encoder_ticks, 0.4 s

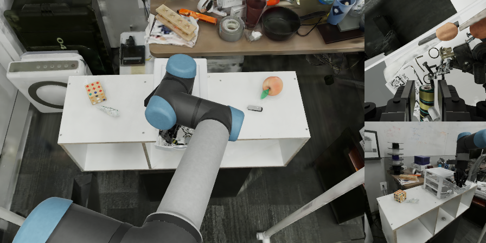R joints -201 -73 98 -100 -88 -80, 535 -48 136, -21 12 -97, 83 -50 -24, 21. Camera 108 -77 1053, 46 -1 -89, -2 -100 0
-236,1215,3159,905,1050,1140,21

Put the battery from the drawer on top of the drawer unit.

-235,1219,3164,898,1051,1141,21
